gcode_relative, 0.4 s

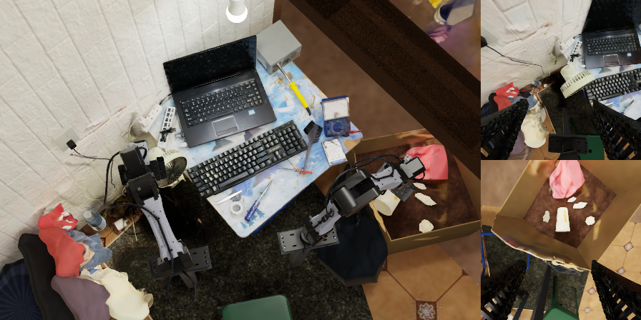R 134 -579 408, 13 -23 -96, -81 -59 3, 93. L 269 275 710, 53 2 -85, 1 -100 -2, 93. Camera -355 84 2518, 31 -6 -95, -19 -98 0

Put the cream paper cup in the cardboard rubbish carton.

T1 G91 G1 X-2.9 Y6.5 Z5.3 A0.1 B0.1 C0.2 S94.0
T2 G91 G1 X0.0 Y0.0 Z0.0 A0.0 B0.0 C0.0 S94.0
